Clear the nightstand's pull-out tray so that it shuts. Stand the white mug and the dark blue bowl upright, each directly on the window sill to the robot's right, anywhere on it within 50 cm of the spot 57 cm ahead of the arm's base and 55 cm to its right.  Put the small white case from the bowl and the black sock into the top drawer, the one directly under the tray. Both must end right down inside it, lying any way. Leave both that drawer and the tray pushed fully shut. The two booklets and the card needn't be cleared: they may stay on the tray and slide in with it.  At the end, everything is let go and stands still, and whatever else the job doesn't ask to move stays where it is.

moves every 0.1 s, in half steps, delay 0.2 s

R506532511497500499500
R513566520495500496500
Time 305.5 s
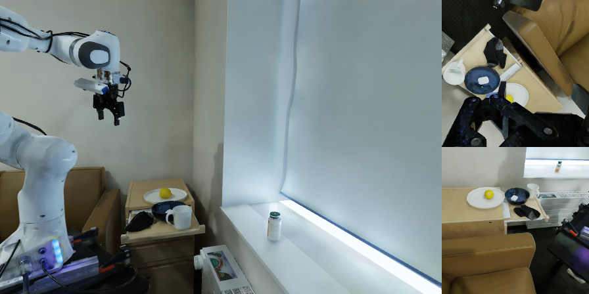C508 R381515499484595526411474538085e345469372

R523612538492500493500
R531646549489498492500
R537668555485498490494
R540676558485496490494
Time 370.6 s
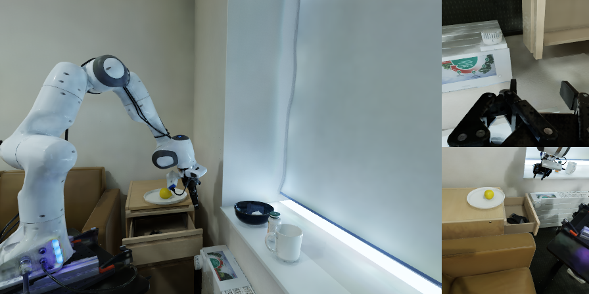C508 R473610520516596524486478597060e393469465

R663482489497578511500
R667494493494578510500
R671500496492578511500
R674506501491578509500
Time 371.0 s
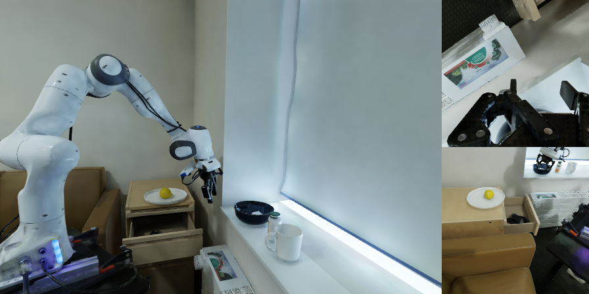C508 R492601515516597520530475592060e394472467

R676510502491576509500
R675514500492574511500
R675516496492574511500
R659524495492564511500
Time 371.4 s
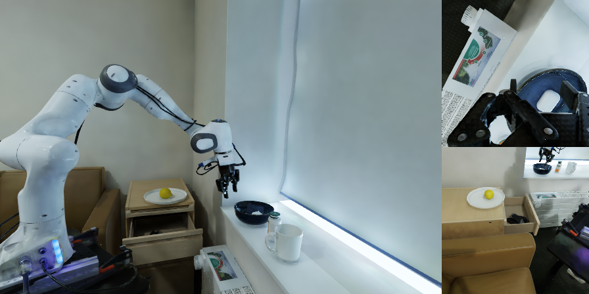C508 R514595514516598514568479570060e401481473

R642534498491556509500
R600558505490534507500
R566578508490516503500
R538578511491504500500
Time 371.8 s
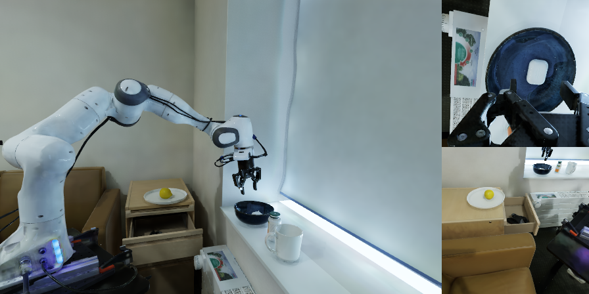C508 R533591512513599510590484541060e413494475

R523566513493498499500
R517550511
R517536507
R516532505
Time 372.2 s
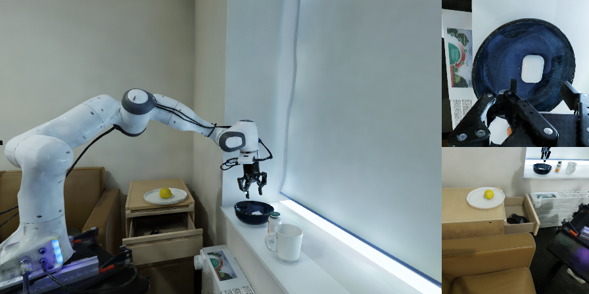C508 R538597512513599506592486536060e418502476

R515532503
R513532502
R510524506
R506512506
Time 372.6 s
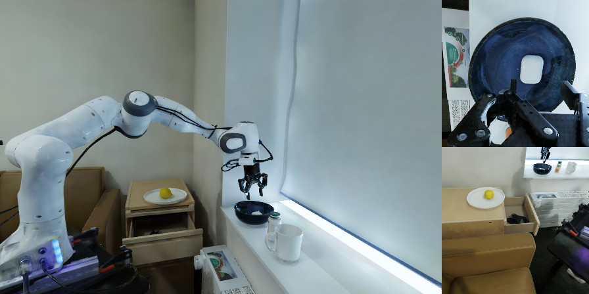C508 R539599512513599505592486537060e419504476

R504500507
R500492504
R498492501
R496494497
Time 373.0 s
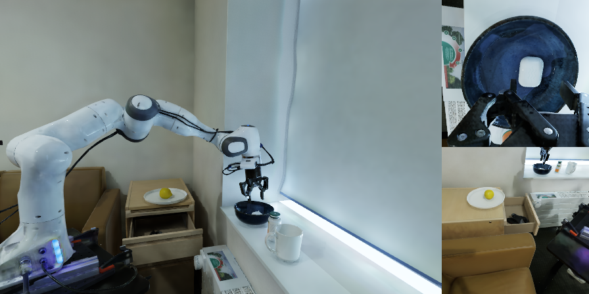C508 R540602513513599505592486538060e420508475

R495496496
R495498496
R494498497
R495496498
R495496498
R495496498
R495498498
R495498498
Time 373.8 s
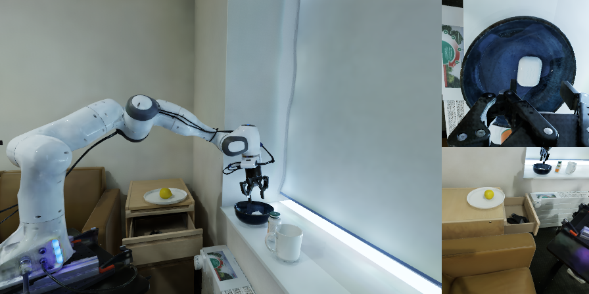C508 R540602513513599505591486538060e421508475

R495500498
R495502498
hold
hold
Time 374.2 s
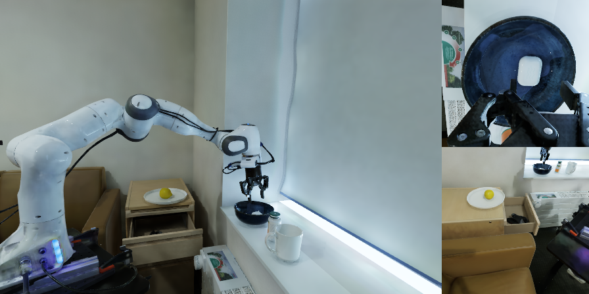C508 R540601513513599505591486538060e420507475

hold
hold
hold
hold
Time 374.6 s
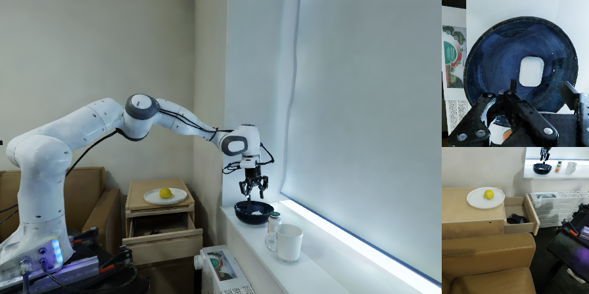C508 R539601513512599505591487538060e420507475

hold
R504500500
R504500500
R509530495500508500500
R516560491500516500500
R519584492499516498500
R526602497501516497500
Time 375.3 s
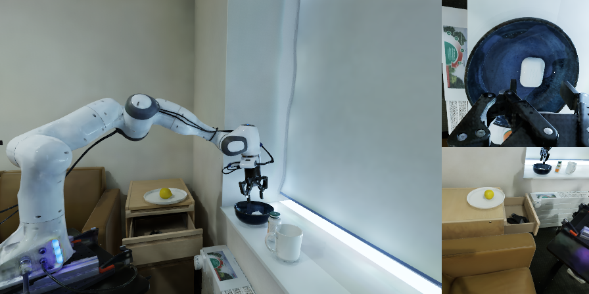C508 R539602513512599505592487538060e420507475

R528598505501510497500
R529588512504508498500
R529566516505506497500
R530552518505506497500
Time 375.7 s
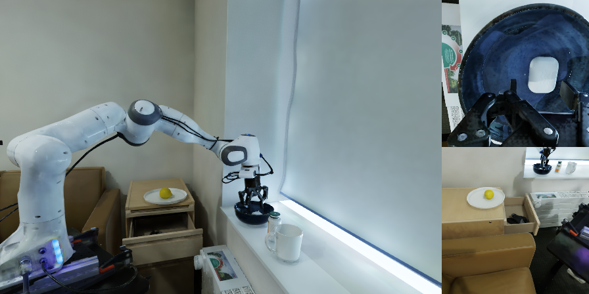C508 R539614510512599502594488533060e422512476

R527534520507504496500
R521526518506504499500
R518522517506504499500
R518518516506504499500
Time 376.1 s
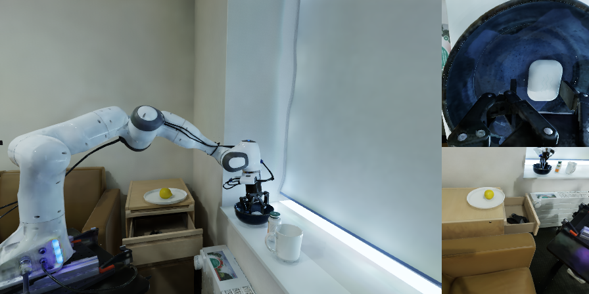C508 R541619510512599502594488533060e424517475

R518516516506506499500
R517516514506506499500
R515514515504504500500
R512508514
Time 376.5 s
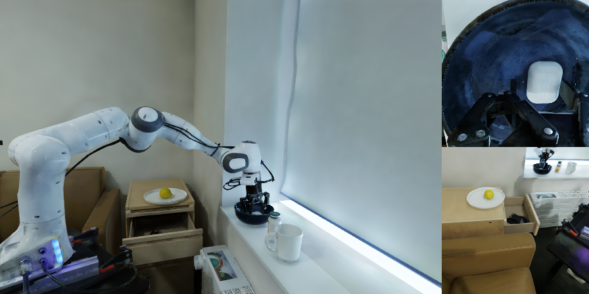C508 R541621511512599502594487532060e424518475

R507504512
R500504509
R497504506
R493504504
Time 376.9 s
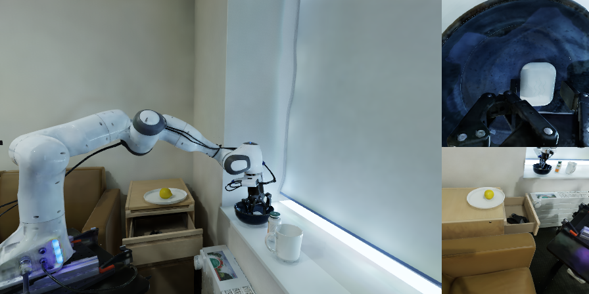C508 R544621512514599504594486530060e426521474

R492504502
R490504503
R490504503
R492504502499500503460
R492504502500500500460
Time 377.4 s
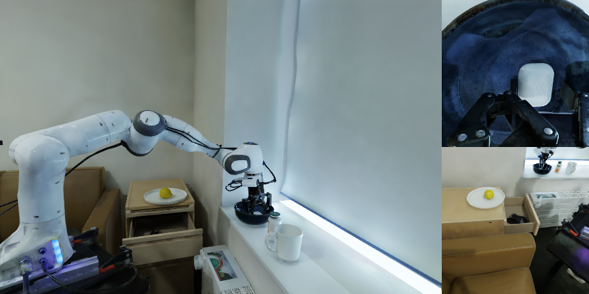C508 R544621512514599504594486530060e426521474

R494504501500500500460
R495508498500500500460
R494502497500500500460
R494502497500500500460
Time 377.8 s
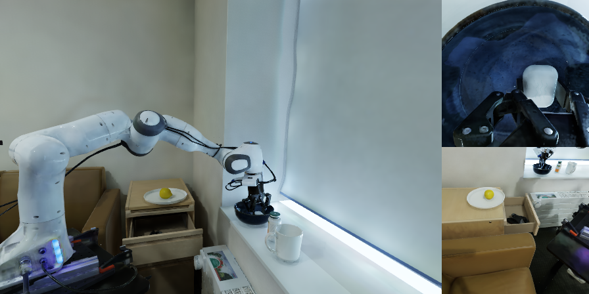C508 R543621513513599505594486530045e426521474

R494468497500500500460
R494436497
R479390495498494501490
R464348492498488501490
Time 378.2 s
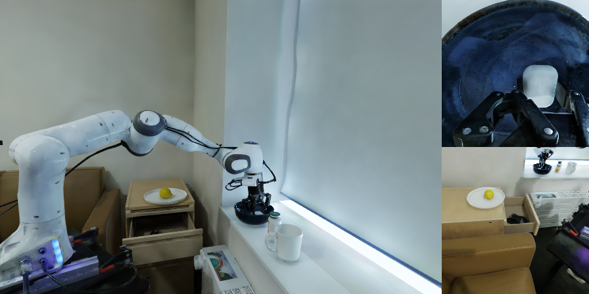C508 R544621513513599505594486530045e426520474

R421342484496468502490
R377356476495452503490
R333400465491438505490
R305436460491430505490
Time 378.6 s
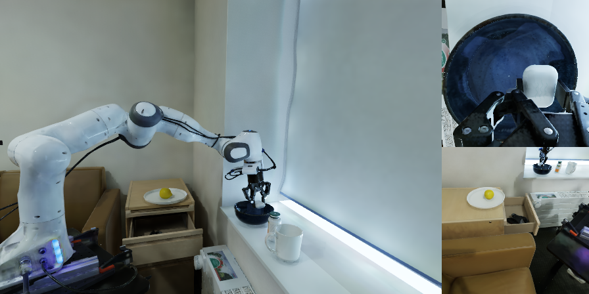C508 R542605514515599506591484538045e422511475

R292464456491426505490
R285478453493424504490
R284486458493420504490
R286490466496416505490
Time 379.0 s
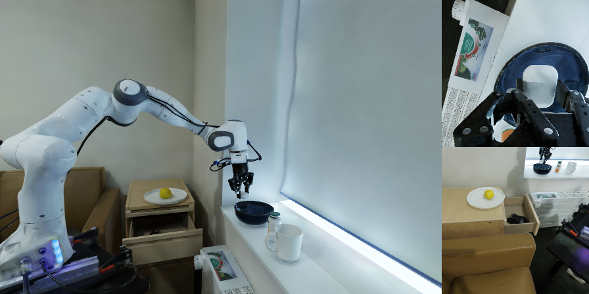C508 R522597514511599505575488565045e407491477

R291502484496414505490
R297512499497412504490
R311528521497414504490e447422436
R324540536496414502490
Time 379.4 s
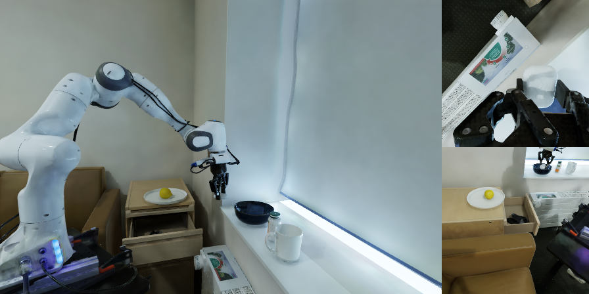C508 R496598513507600504545493589045e394477473

R346552552498418501490
R366560564497420499490
R387568573497424499490
R403576578496428497490
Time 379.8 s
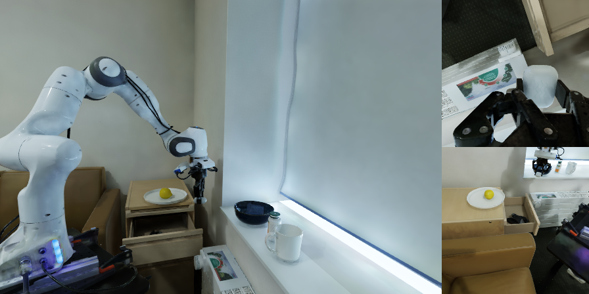C508 R472607522502600505507495600045e389472471

R418584583495430496490
R430590588495432496490
R439598592495434496490
R445604591495436496490
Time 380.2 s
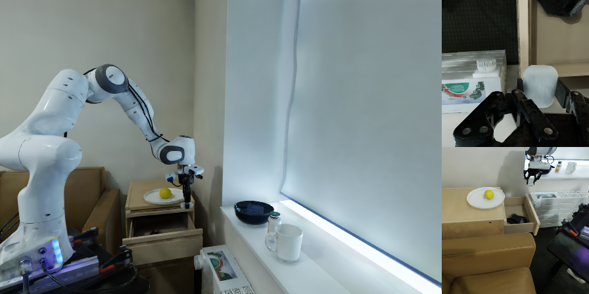C508 R455619535499600504474496596045e387477477

R456616583497442495490
R464626576497446495490
R475636563497454495490
R484642554499460494490
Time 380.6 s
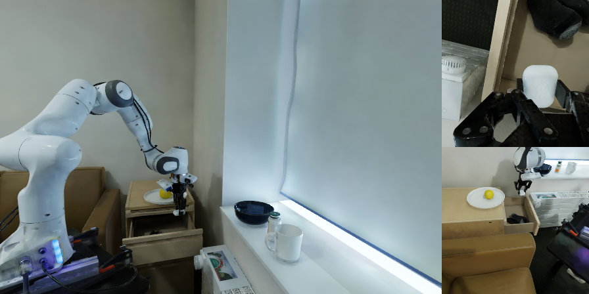C508 R443635548498600501448498586045e387489486

R495634541501470493490
R504626532501476493490
R511604524502482495490
R515584519502486495490
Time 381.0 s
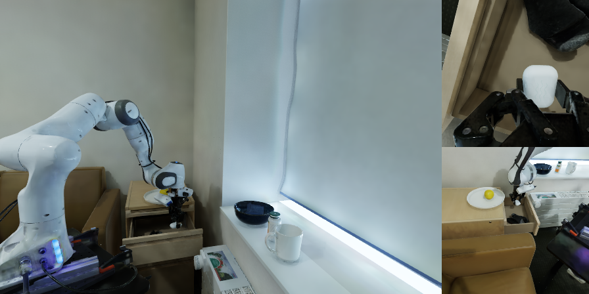C508 R438657555497600499436499577045e389506494

R516558516503488494490
R515540515503488494490
R510518515503488494490
R509502513503488496490
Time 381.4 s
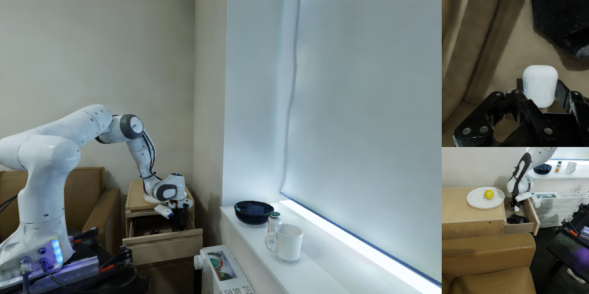C508 R438671555498600499435500576045e391519497

R509492513503488496490
R507486510503490496490
R506486506502490495490
R505486504502490495490
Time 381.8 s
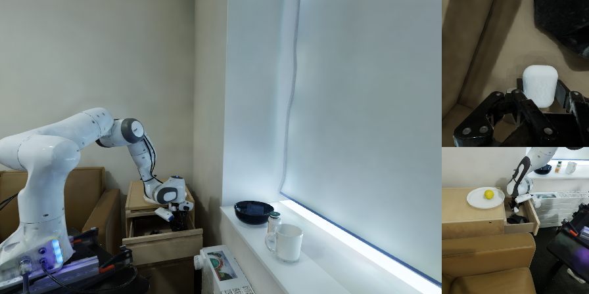C508 R439674556498600499434499576045e392522497

R502488504501490497490
R500488500501494497490
R499490498
R499490498
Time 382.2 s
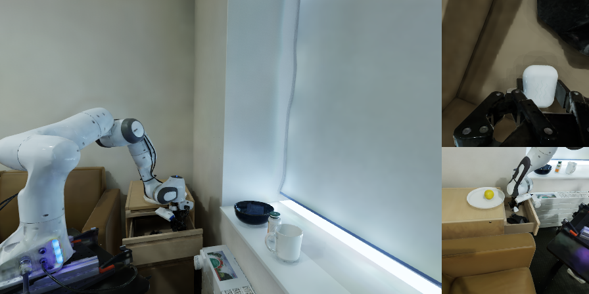C508 R440674557500600500432500573045e392522497

R497492495
R496494493
R496496493
R496498493
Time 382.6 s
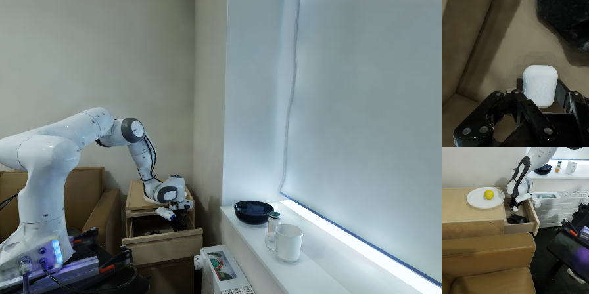C508 R440673558500600500431500572045e392522497

R498498496
hold
hold
hold
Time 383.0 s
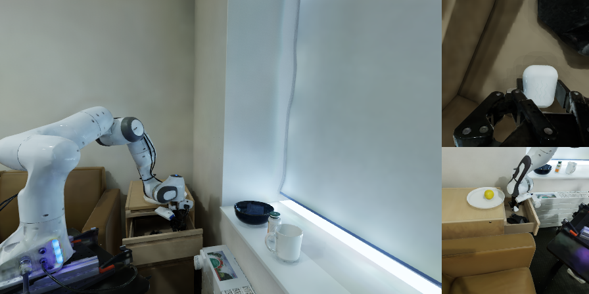C508 R439672557500600500431500573045e392521497

hold
hold
R500502500500500500515
R501502502500500500515
R500466500500500500515
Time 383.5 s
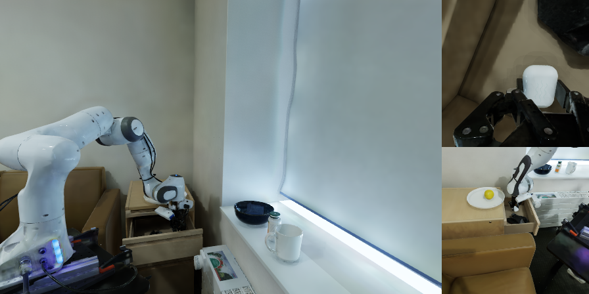C508 R439672557500600500431500573045e392521497

R501432502500500500509
R496382489500494500500
R490342473497486499500
R473330428494464501500
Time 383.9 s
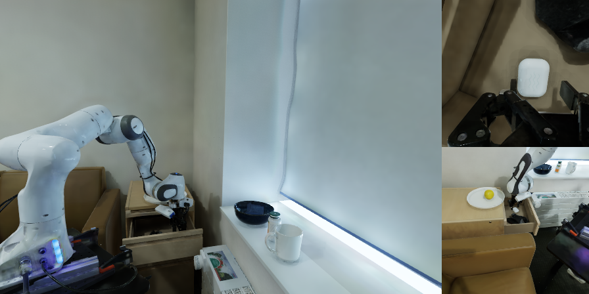C508 R440668558500600501431499572060e392517496

R454332386490446503500
R436362344487428505500
R428388318487416505500
R426428310487408505500
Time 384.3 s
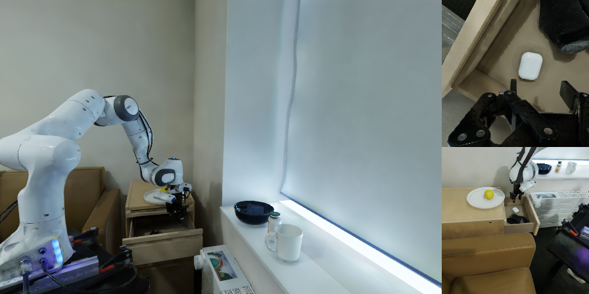C508 R438646553502600501418501558060e389497490

R427458312490404503500
R429492320493404504500
R432518325493404504500
R449554359496420505500
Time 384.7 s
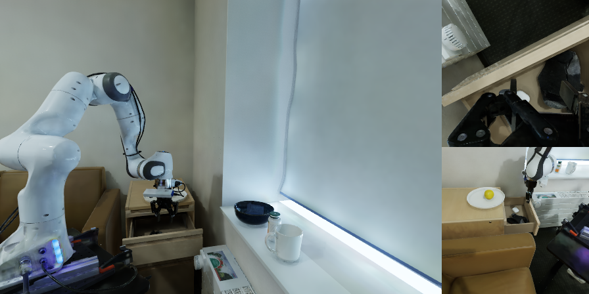C508 R428637527501600494401502514060e387479479

R463582395497438504500
R482592450501464502500
R497598490500482500500
R502582524500494500500
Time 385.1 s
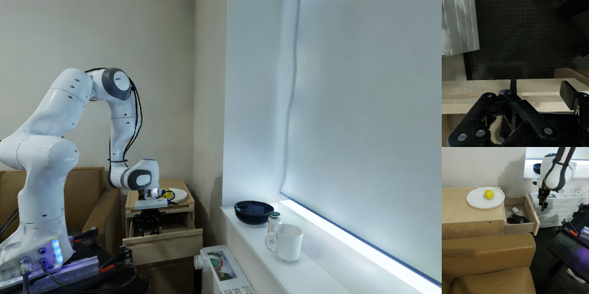C508 R418643505502600491404500473060e390477475

R502564546
R502544563
R501530568
R496522568
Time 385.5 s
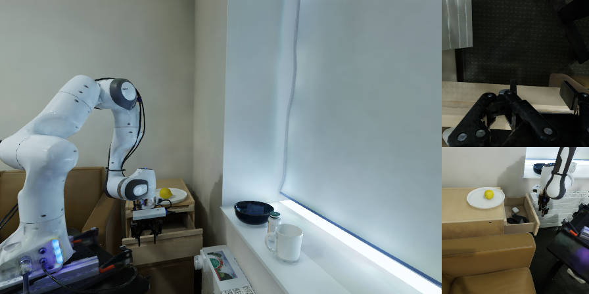C508 R415653505502600491406499467060e392484481

R491520567502506499500
R481518578505506502500
R472518595509506504500
R461518617515506506500
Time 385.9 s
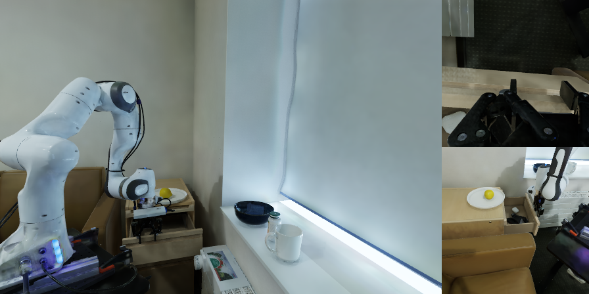C508 R413654513502600493406500465060e391486483

R452518633518506508500
R448518640521508509500
R450518643523508508500
R452518642524508507500
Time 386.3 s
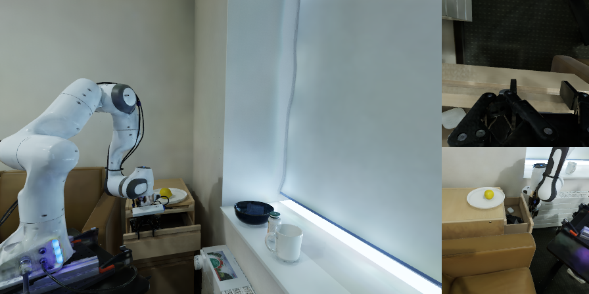C508 R407654524500600499406500465060e390488485

R455518643524508507500
R454518641525508509500
R455518638524508510500
R462520627520510507500
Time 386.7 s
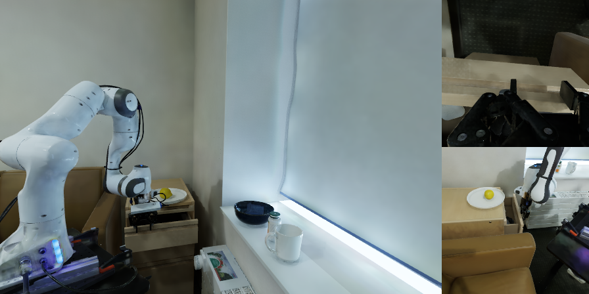C508 R399654540497600509407500465060e390491486

R471520614515510506500
R478520598509510504500
R483520586506508503500
R486520576504508503500
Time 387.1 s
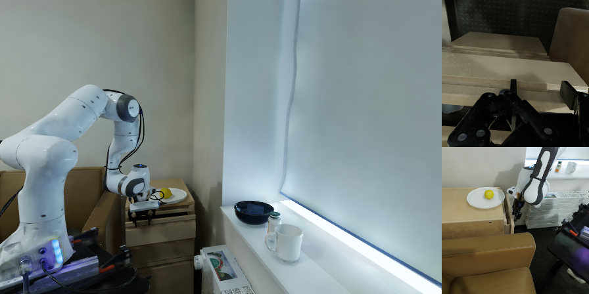C508 R393653554494598517406500465060e391495489

R489520567501508502500
R492520561499508503500
R493520558499508503500
R494520556498506501500
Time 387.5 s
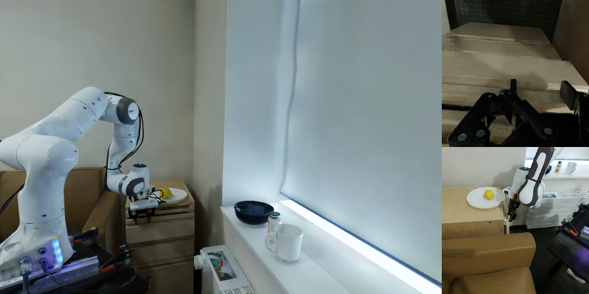C508 R390653561493598520406501465060e389497490

R493520554498506501500
R497520545498508501500
R497518545500506500500
R497518545503506501500
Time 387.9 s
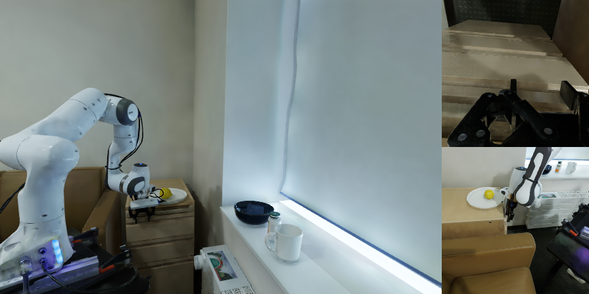C508 R389654564493598519406500466060e388499491

R497516545503506501500
R497516545503506501500
R497516545503506501500
R497514545503506501500
R497514545503506501500
R507514517503506501500
R517514489
R526512461503506501500
R535508431
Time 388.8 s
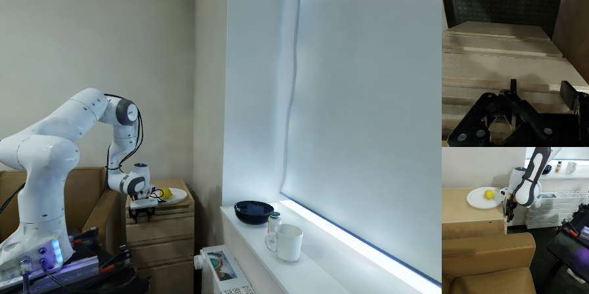C508 R389654564493598518406500466060e388499491

R537478418501504502505
R537444416501504502505
R532392428501502502512
R526354436503502501508
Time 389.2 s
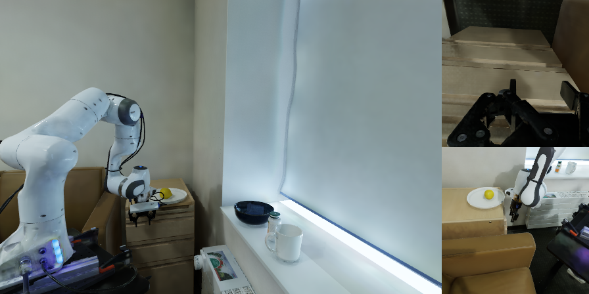C508 R393655556493598520405500467063e392497489

R522334440503500501513
R520328437501500502507
R517354439498500501510
R517378443
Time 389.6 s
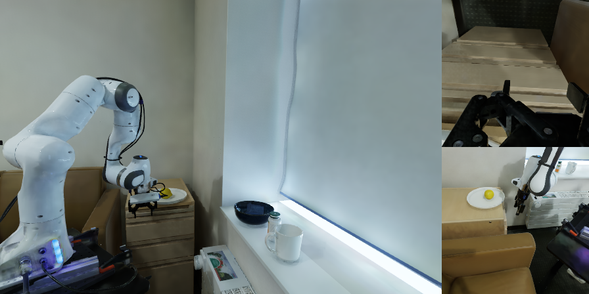C508 R396637550493597524405501468078e394482478

R513424457
R509460470
R506486481495502503500
R506498490496502505500
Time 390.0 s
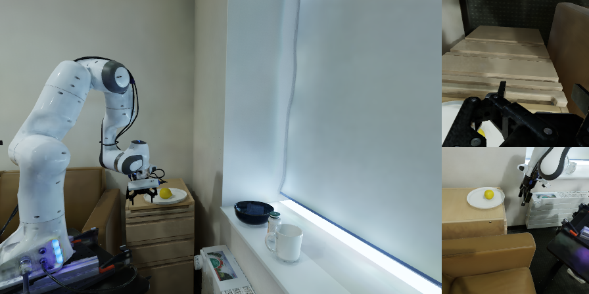C508 R398619544493597525406502467085e392468464

R507502496496504505500
R511502499
R508500502
R507498508
